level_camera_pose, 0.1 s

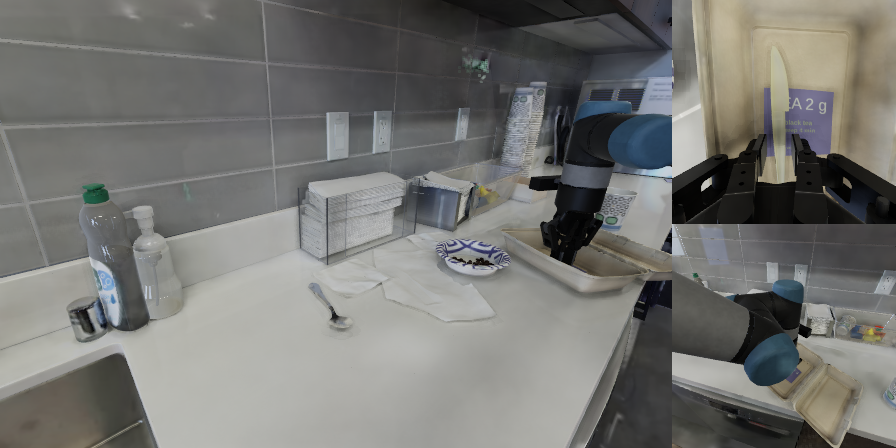R 472 302 607, 0 100 -1, 97 1 25, 24. Camera 341, 0 35 94, 100 0 0
R618576402500600499597501525024

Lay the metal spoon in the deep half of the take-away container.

R618569402500600500597500525023
